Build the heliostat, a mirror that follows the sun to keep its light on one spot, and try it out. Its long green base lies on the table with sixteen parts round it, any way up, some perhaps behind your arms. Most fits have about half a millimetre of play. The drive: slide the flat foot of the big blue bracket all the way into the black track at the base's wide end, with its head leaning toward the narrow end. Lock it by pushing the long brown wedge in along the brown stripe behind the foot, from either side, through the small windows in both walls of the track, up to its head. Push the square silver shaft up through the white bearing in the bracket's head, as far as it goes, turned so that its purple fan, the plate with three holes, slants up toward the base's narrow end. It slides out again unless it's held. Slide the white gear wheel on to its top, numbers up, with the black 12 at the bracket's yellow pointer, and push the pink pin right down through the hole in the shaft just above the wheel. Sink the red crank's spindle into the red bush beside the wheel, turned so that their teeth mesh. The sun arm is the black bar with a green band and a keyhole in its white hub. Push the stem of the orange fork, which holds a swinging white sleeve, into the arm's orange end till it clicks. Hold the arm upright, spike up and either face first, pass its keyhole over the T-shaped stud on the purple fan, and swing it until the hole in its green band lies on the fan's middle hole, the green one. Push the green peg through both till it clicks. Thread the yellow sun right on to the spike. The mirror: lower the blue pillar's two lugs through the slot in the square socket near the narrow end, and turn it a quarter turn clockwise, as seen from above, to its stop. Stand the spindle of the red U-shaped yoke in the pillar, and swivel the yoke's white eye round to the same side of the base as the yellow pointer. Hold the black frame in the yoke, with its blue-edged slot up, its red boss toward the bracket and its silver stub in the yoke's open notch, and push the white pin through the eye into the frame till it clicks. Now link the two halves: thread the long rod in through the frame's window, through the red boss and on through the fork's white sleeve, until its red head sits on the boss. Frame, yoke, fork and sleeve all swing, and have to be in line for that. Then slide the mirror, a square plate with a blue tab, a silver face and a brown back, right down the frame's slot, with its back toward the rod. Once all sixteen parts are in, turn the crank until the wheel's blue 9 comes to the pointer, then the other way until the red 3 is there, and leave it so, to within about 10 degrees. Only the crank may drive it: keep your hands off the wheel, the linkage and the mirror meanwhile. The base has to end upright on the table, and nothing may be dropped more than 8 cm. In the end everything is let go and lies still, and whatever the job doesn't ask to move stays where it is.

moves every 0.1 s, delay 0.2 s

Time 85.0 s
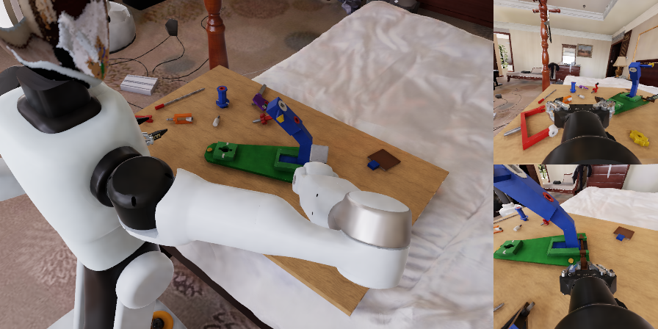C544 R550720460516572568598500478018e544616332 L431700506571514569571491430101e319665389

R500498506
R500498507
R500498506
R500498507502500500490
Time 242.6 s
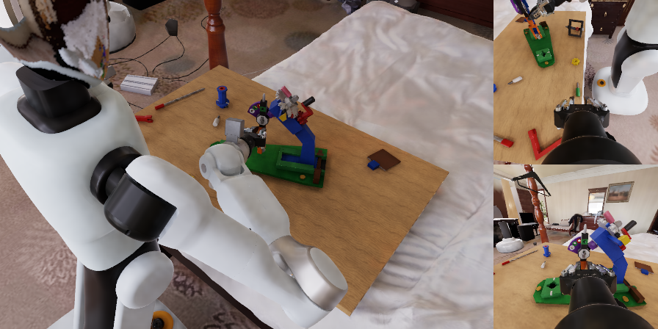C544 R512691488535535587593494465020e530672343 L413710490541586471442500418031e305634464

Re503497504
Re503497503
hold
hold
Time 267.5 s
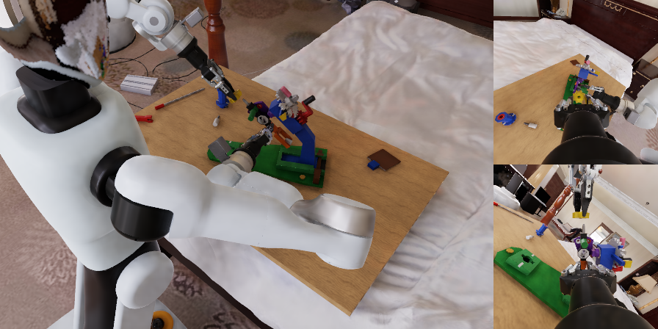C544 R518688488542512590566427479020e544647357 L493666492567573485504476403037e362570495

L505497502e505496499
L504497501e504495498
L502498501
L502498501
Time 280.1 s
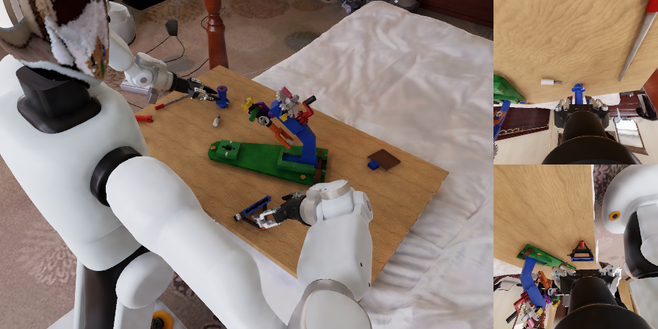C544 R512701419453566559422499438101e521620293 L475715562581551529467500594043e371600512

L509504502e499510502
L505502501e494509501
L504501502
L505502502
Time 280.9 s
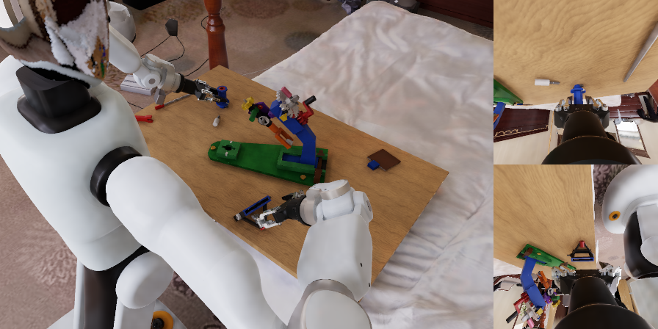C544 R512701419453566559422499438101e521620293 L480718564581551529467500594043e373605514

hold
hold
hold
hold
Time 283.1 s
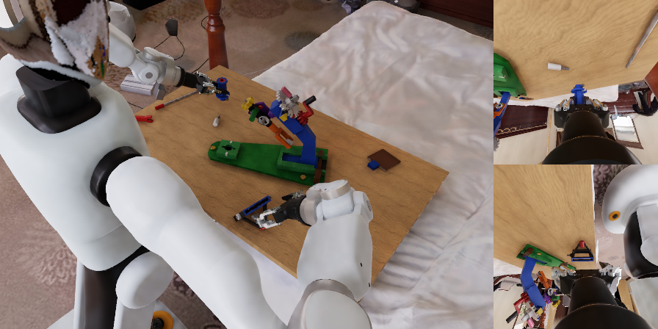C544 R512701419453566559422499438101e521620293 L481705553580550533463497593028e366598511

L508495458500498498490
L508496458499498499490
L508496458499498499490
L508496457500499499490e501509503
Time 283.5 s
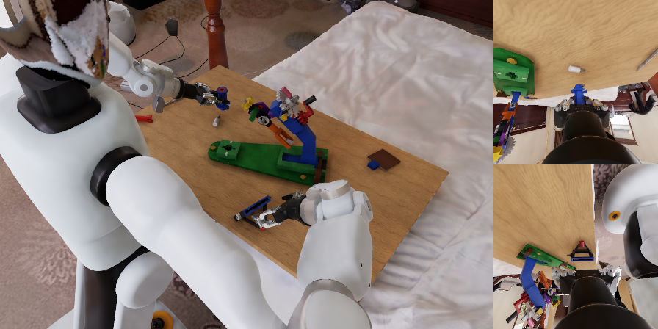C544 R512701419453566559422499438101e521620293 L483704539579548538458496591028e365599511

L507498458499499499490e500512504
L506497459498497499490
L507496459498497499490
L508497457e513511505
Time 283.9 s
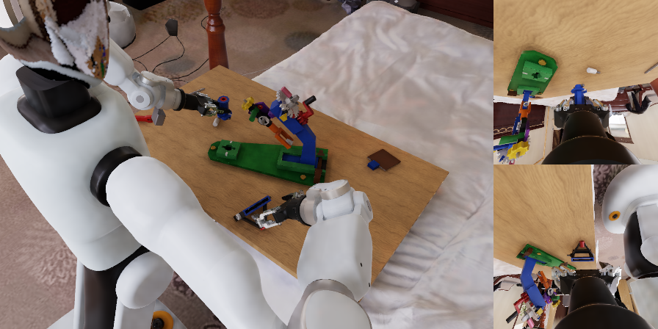C544 R512701419453566559422499438101e521620293 L484703525577547543454496588028e367601512

L507498458498498500490e512515506
L506497462498497500490
L507497465498499500490
L505498473498499500490
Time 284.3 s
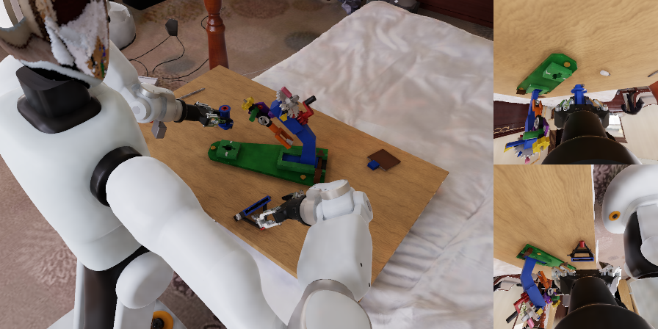C544 R512701419453566559422499438101e521620293 L487702510575548545450498586028e373605514

L503499483e500513502
L503502487e497517503
L501506490499499500490
L502506489
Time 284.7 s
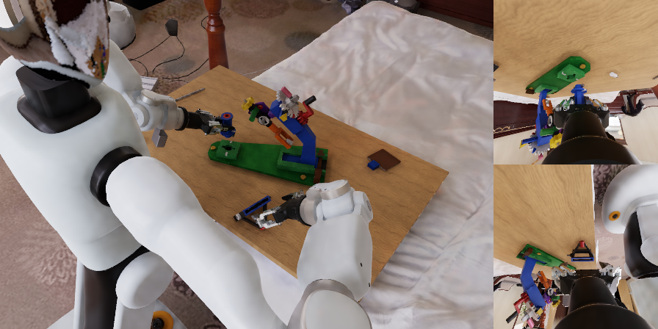C544 R512701419453566559422499438101e521620293 L488702503574549546448499586028e378608515

L503504489499500500490
L502504491e500514502
L502503491e497516502
L501504493
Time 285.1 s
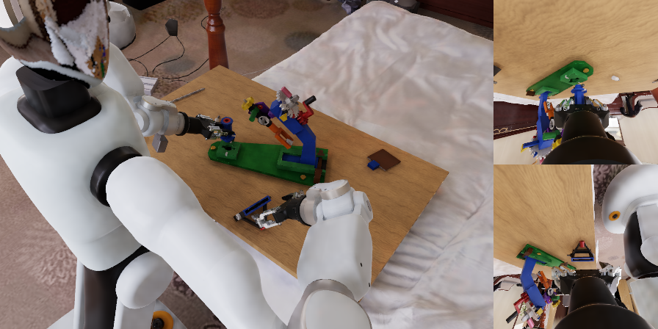C544 R512701419453566559422499438101e521620293 L488704499574550546448499585028e380612516

L502503492499499500490
L502502494
L502500496e496507500
L501499498e494506500
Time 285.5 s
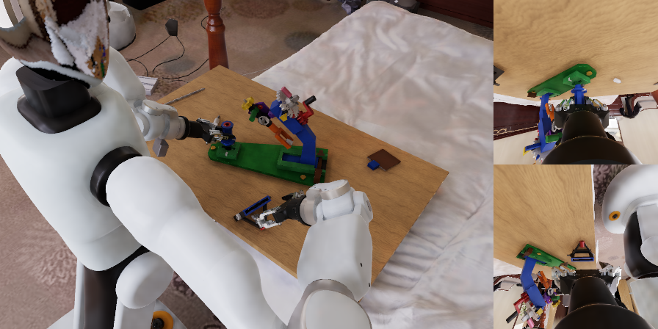C544 R512701419453566559422499438101e521620293 L488706498573550546447499585028e381616516

hold
L501499499
hold
hold
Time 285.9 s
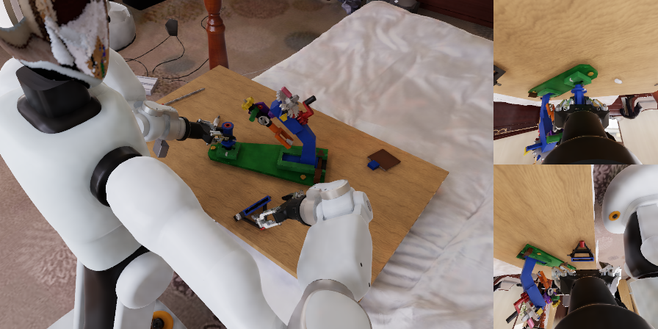C544 R512701419453566559422499438101e521620293 L488706497573550546447500585028e380618516

hold
L501502498
L501505498
L500507498
L500508501e495511500
L500509501e493513500
L499509503
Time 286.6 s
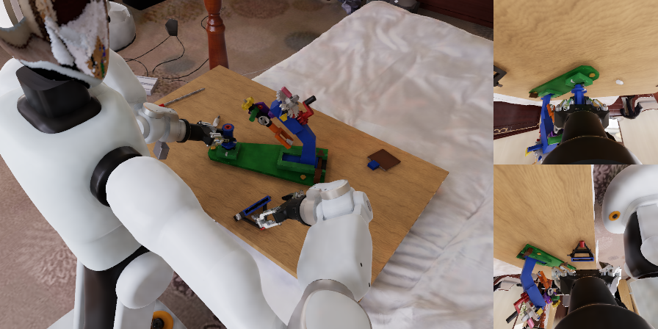C544 R512701419453566559422499438101e521620293 L489708496574550546447500585028e381620516

L500500500500500500490
L500500500
hold
hold
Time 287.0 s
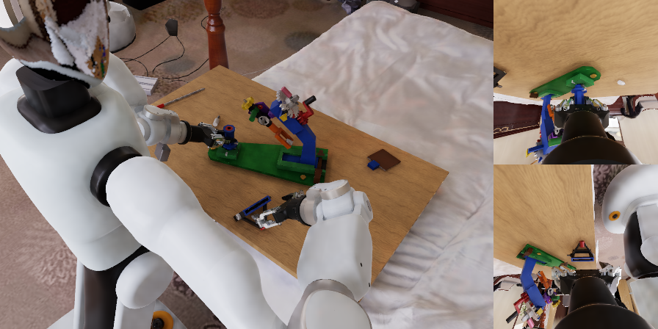C544 R512701419453566559422499438101e521620293 L490708496574549546447500585028e380622516

hold
L499500501
L499498501
L497498502
L497498501500499501490
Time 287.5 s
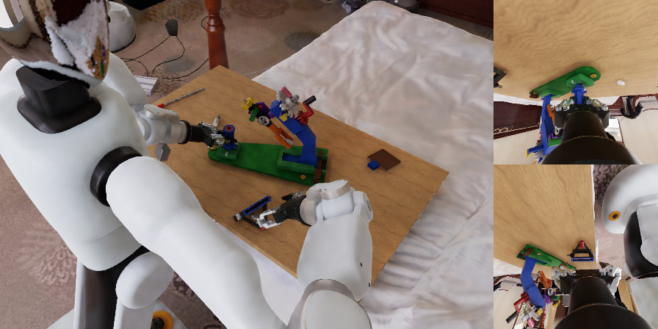C544 R512701419453566559422499438101e521620293 L489708496574550546447500585028e380622516

L498499501
L501498499e495503500
L501498499e495504500
hold
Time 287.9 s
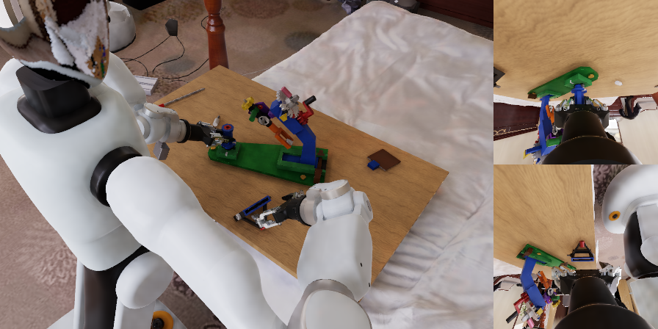C544 R512701419453566559422499438101e521620293 L489708497573551546447499585028e379622516

hold
hold
L500503500
L500506500
L500507501
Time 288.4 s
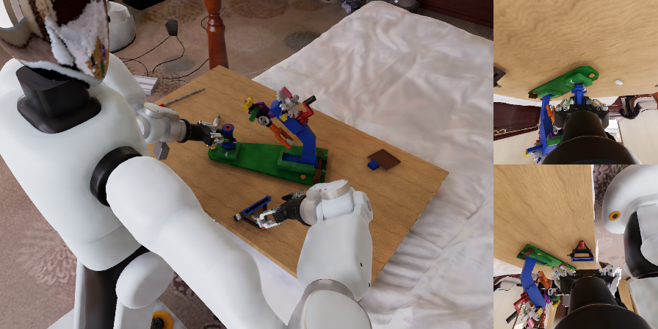C544 R512701419453566559422499438101e521620293 L489708496573550546447500585028e378623516

L500507501
L500508501
L500507500e496509499
L500507500e495510499
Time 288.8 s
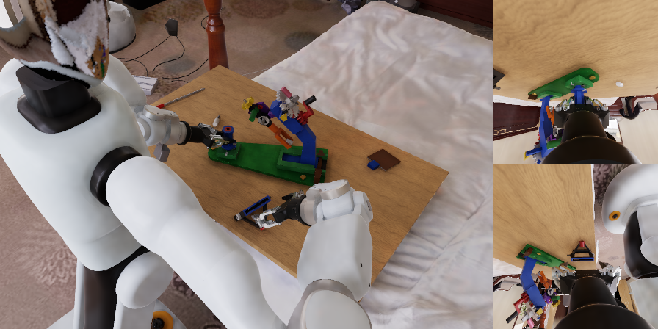C544 R512701419453566559422499438101e521620293 L489710496573550546446500584028e379624516

L500508501
L500507501
L500507501
L500508500
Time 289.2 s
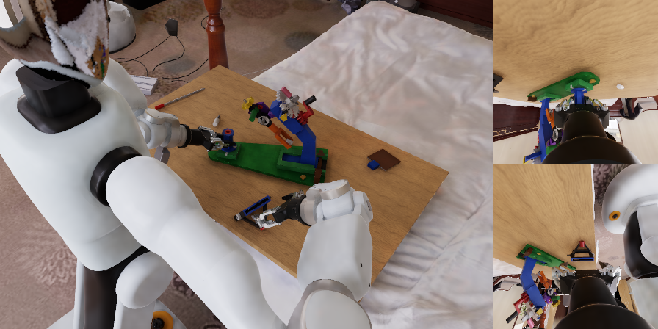C544 R512701419453566559422499438101e521620293 L489713496573550546447500584028e378627516

L500500500
L500500500500500500490
hold
hold
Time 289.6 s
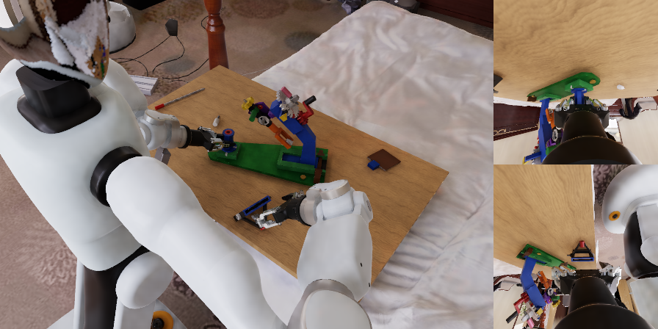C544 R512701419453566559422499438101e521620293 L489713497573550547446500584028e379627516

hold
hold
L500501499500507500490
L501501498500514500490
L501500498500517500490
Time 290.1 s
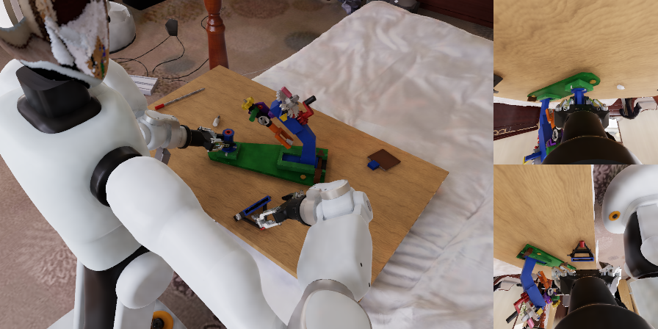C544 R512701419453566559422499438101e521620293 L489713496575549544449500586028e375626516

L501500498500517500490
L500501498500517500490
L500501498500517500490
L500501498500517500490e477495493
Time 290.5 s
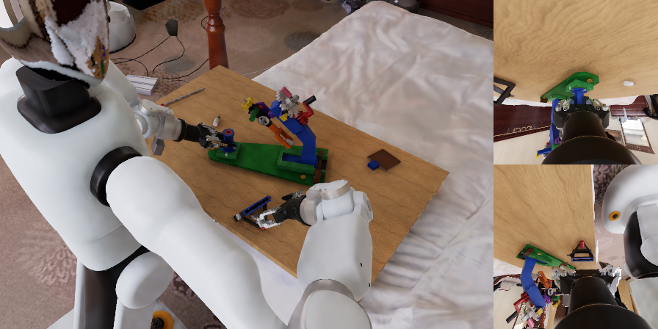C544 R512701419453566559422499438101e521620293 L489713495584549524472500596028e364621514

L500500498500517500490e481497494
L500501498500517501490
L500501498500517501490
L500500498500517500490
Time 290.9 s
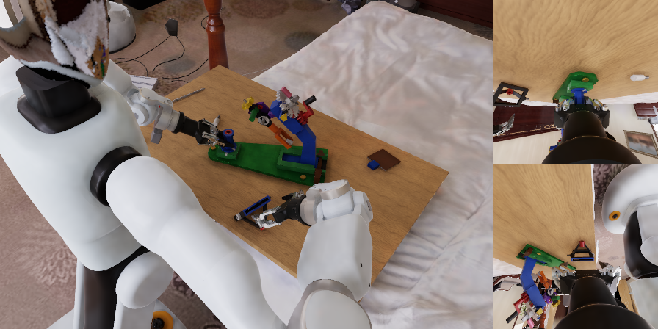C544 R512701419453566559422499438101e521620293 L489713494587549502497500600028e356618512

L500501498501517500490
L500501498501517500490
L500501498500517500490e508501503
L500501499500517500490e510503504
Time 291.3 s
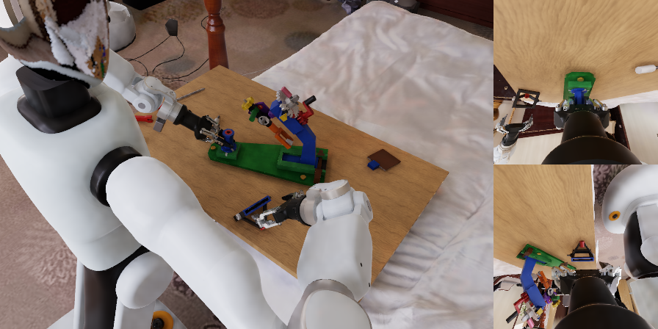C544 R512701419453566559422499438101e521620293 L489713493585549481522500597028e357617512

L500501499500517500490
L499501498500517500490
L499501498500517500490
L499501499501517500490
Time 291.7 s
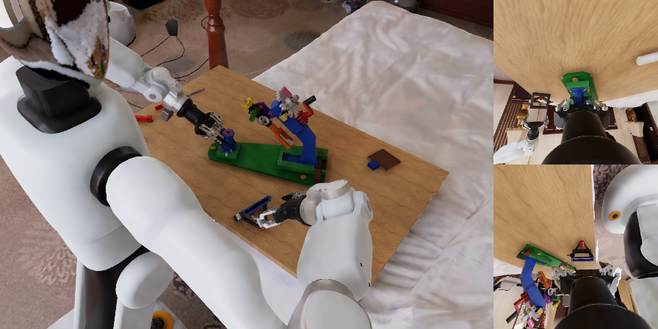C544 R512701419453566559422499438101e521620293 L489713492577549460546500589028e363617513

L499501499501517500490
L499501499500517500490
L499501499500517501490
L499501499500517501490
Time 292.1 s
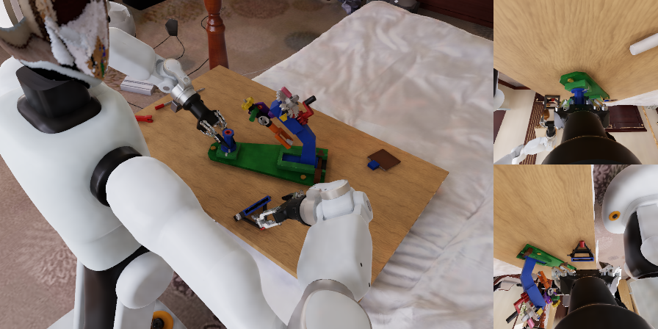C544 R512701419453566559422499438101e521620293 L488713491565549442567500575028e373617515

L499501499500517500490e526515502
L499501499500517500490e525519501
L499501499500517499490
L500501500501510500490
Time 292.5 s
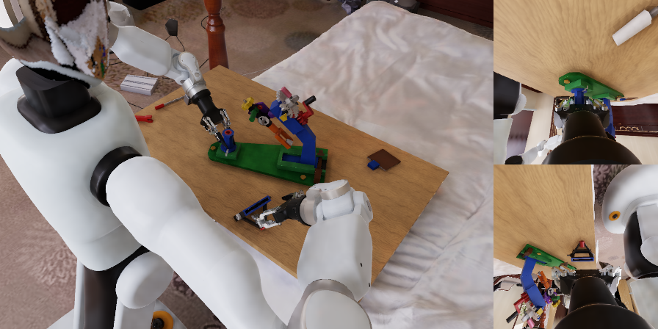C544 R512701419453566559422499438101e521620293 L487713491548549428583500556028e384621516

hold
L500500500
hold
hold
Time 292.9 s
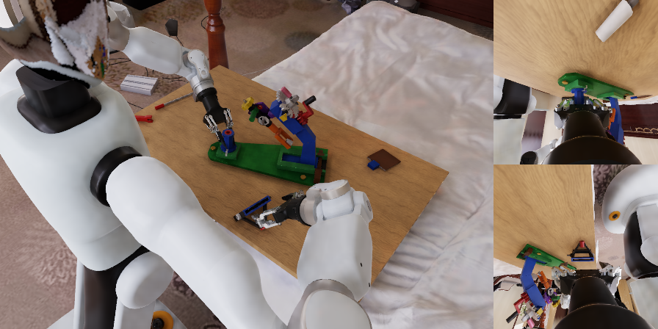C544 R512701419453566559422499438101e521620293 L487713490542549424588500548028e389623516

hold
L500500500500500500516
L500500500500500500516
L500500500500500500513
L500499500499500500505
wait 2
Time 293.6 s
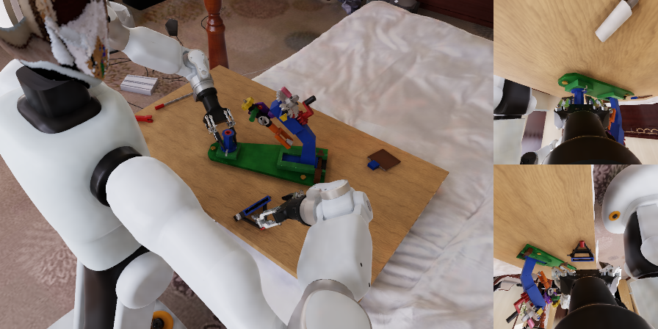C544 R512701419453566559422499438101e521620293 L487713490542549424588500548043e389623516

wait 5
L495494509
L491489517
L494491517
L493494515502498501500
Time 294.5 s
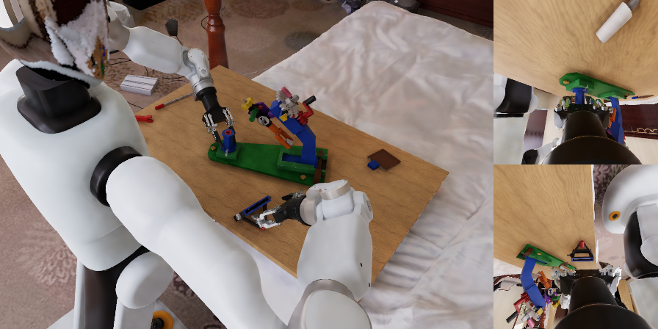C544 R512701419453566559422499438101e521620293 L485711493541549423588501547043e388623516

L490495512503498503500e485497500
L489495513503498503500e484497500
L492495508501498502500
L493497506
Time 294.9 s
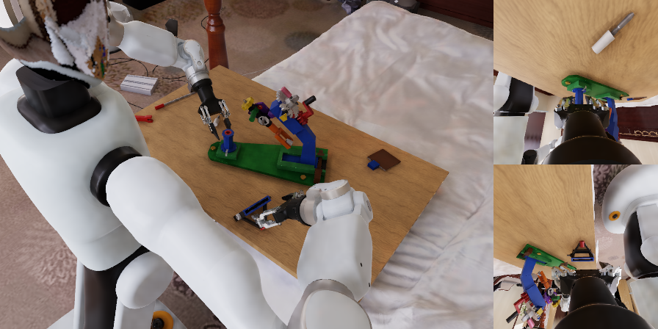C544 R512701419453566559422499438101e521620293 L482709499542553426587501550043e385622516

L494497506501499502500
L494498506
L494498506502499502500
L493499505
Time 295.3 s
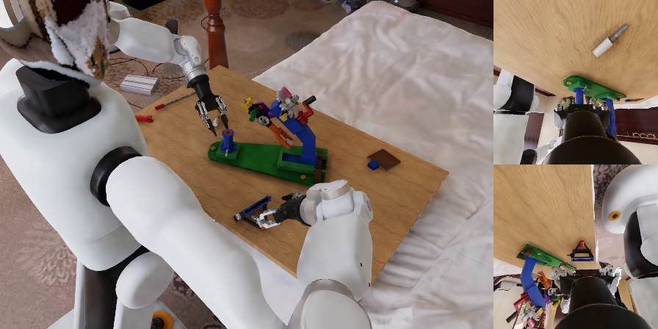C544 R512701419453566559422499438101e521620293 L480707501542554427586503551043e382621516

L495498504
L496500502
L498500501
hold
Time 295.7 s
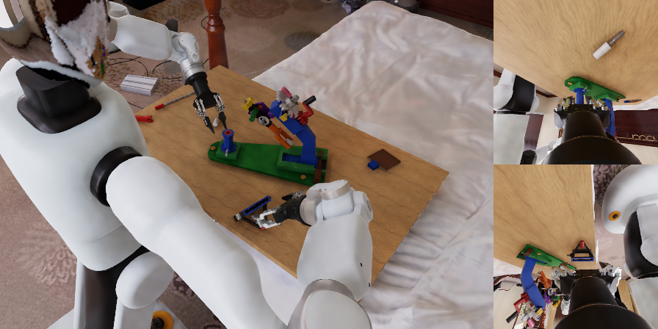C544 R512701419453566559422499438101e521620293 L478707502541556428586503551043e381620516

hold
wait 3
L487500508504496507481
L476500516508492513481
L473496517510491514487
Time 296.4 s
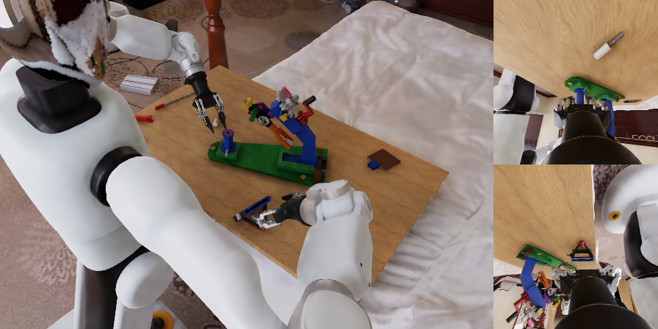C544 R512701419453566559422499438101e521620293 L476708504540559430584506553038e378617516

L473497513510492514500
L474498510509493514500
L474499511509492514500
L474499511510492514500
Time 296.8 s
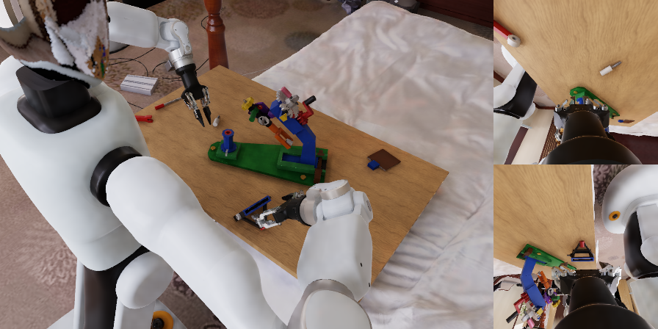C544 R512701419453566559422499438101e521620293 L464707512533577445574515566025e370608514

L474498511510493514500
L475498511509493514500
L475499512509492514500
L474500512510492514500
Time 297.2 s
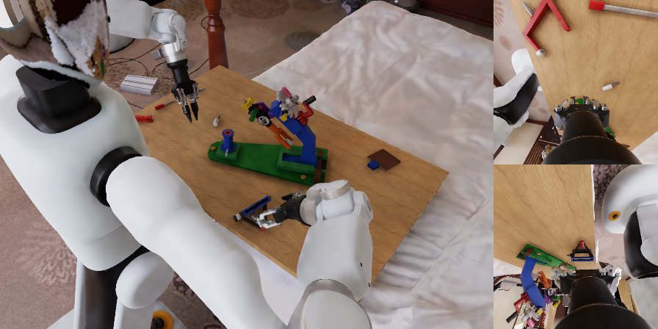C544 R512701419453566559422499438101e521620293 L453707517521590461562519576025e365601511

L474499511510492514500
L474499511509492514500
L474499512509493514500
L474500513510493515500
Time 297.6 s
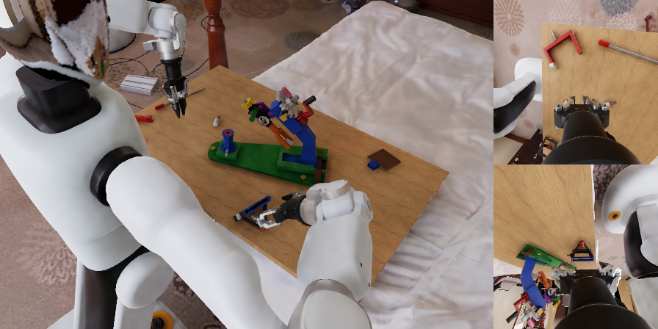C544 R512701419453566559422499438101e521620293 L442706523505597476547519586025e364595509

L475499513510492515500e519475495
L474499512510493515500e524472494
L472499514510493515500
L472500513510492515500
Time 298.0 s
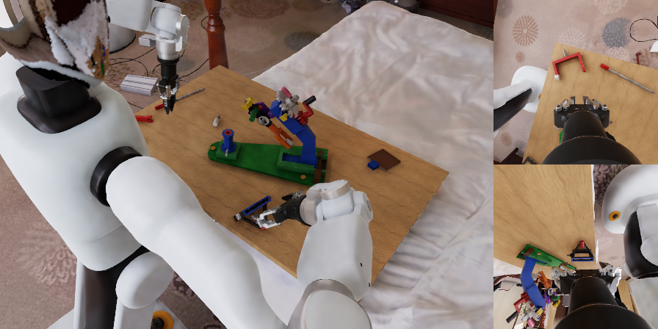C544 R512701419453566559422499438101e521620293 L431706529486599490532514594025e372586507

L471499515511492516500e565455477
L470497517510493516500
L473498515509494514500
L480499512507495510500e544488483
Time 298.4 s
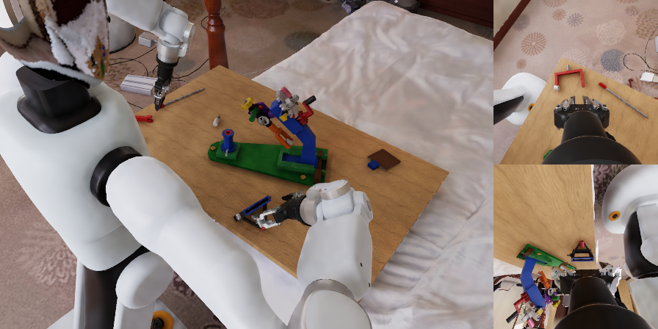C544 R512701419453566559422499438101e521620293 L420706533467594500518507598025e390573500

L485502508504498507500
L488505507503499504500
L491507504502498503500e521500494
L494506502502498502500e526499491
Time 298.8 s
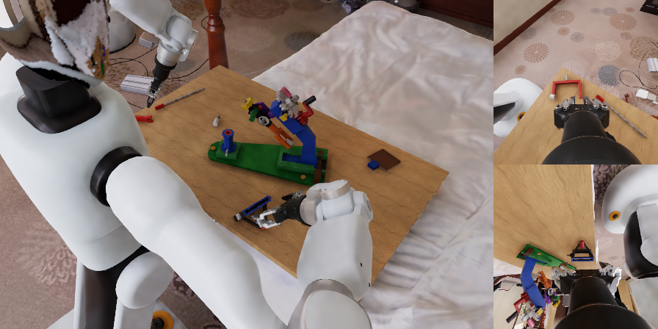C544 R512701419453566559422499438101e521620293 L414706537457590505513501599025e404569495

L493503505502500503500
L493504504501500503500
L494505503501499502500
L495504503502499502500e514502496
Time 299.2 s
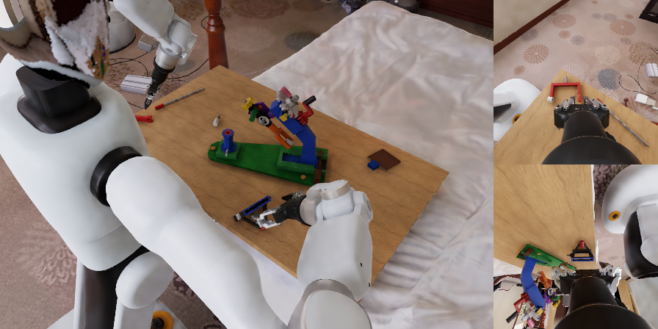C544 R512701419453566559422499438101e521620293 L411709537454589505511500599025e410569494

L497502502e513500495
L499501502
hold
hold
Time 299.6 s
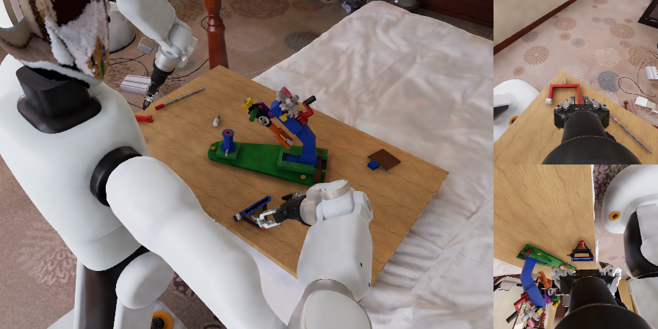C544 R512701419453566559422499438101e521620293 L409709538453588506510499600025e413570493

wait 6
L494511501499500499500
L489520502
L487520500
L491516500499499500500
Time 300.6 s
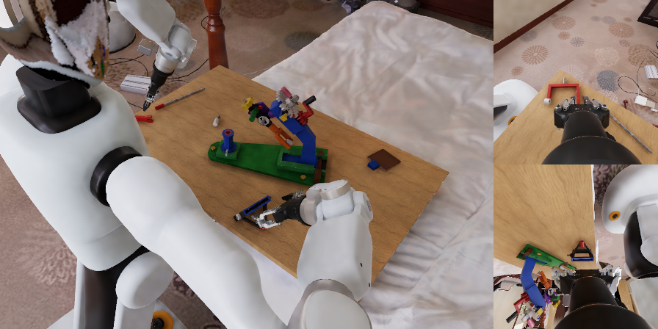C544 R512701419453566559422499438101e521620293 L408714539454588506511499599025e413572495

L493513501
L493512501e503508504
L494510500e504506502
L494507501
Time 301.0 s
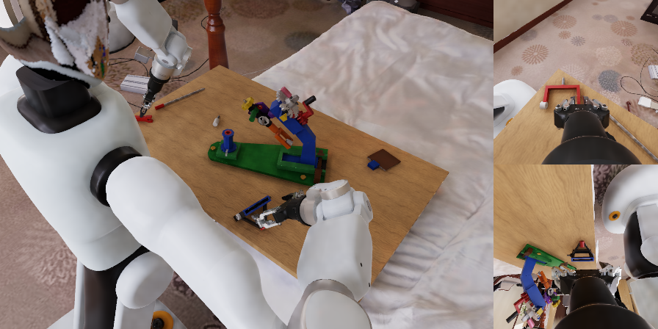C544 R512701419453566559422499438101e521620293 L405720539454589505510500600025e412576498

L495506500
L496506500
L495507499
L495507500
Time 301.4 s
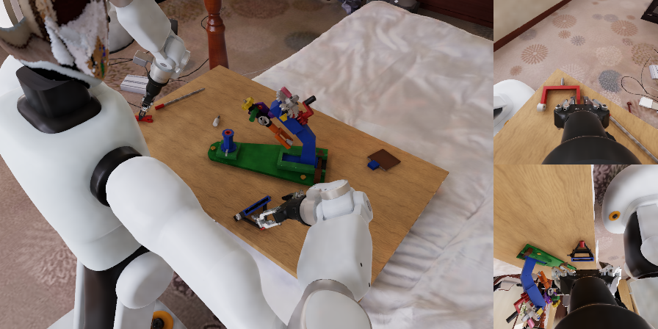C544 R512701419453566559422499438101e521620293 L403722539453588505510500599025e413578499

L497504500
hold
hold
hold
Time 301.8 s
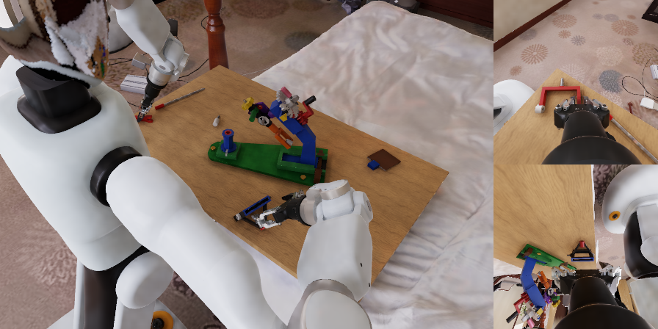C544 R512701419453566559422499438101e521620293 L402724540453588505510500600025e413579500

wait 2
L500500499499500500475
L500500500499500500475
L499500501500500500485
L499500500500500500490
